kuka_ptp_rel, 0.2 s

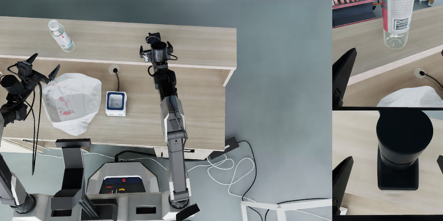R joints 10 117 -116 14 -3 -3, 595 -253 339, 84 13 -53, 15 -99 0, 106. L joints -10 104 -63 -47 -18 5, 531 198 349, 87 -48 -13, -49 -87 0, 105. Camera -12 -284 1489, 27 -1 -96, -3 -100 0

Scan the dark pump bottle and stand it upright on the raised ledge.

R: PTP_REL {A1 0.11, A2 -4.46, A3 7.64, A4 -3.04, A5 -0.13, A6 0.00}
R: GRIP(106.0)
L: GRIP(106.0)
